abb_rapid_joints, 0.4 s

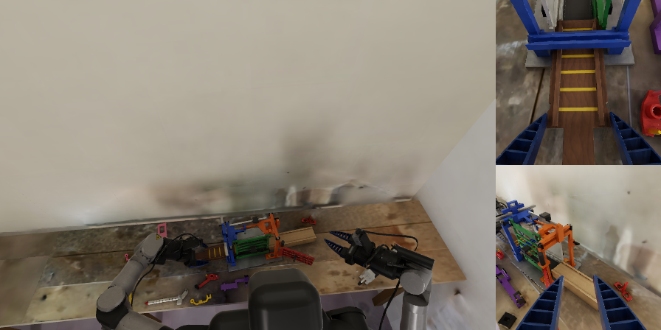R joints 8 -40 -53 -128 -109 81 -127, 328 -282 270, 67 67 -32, 71 -71 0, 34. L joints -49 75 -57 -77 -47 -60 2, 406 229 39, 8 -70 -71, -99 -11 0, 70. Camera -65 41 1203, 65 -4 -76, -9 -100 -3
T_ROB_R: MoveAbsJ [8.1,-40.4,-52.6,-128.2,-108.8,80.9,-126.5], vmax, fine, tool0;
T_ROB_R: g_MoveTo 34.4;
T_ROB_L: MoveAbsJ [-48.9,75.1,-57.3,-77.3,-46.6,-60.1,2.1], vmax, fine, tool0;
T_ROB_L: g_MoveTo 70.0;

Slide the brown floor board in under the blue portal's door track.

T_ROB_R: g_MoveTo 35.0;
T_ROB_L: MoveAbsJ [-50.1,74.2,-58.2,-80.0,-48.0,-57.7,-1.1], vmax, fine, tool0;
T_ROB_L: g_MoveTo 29.3;
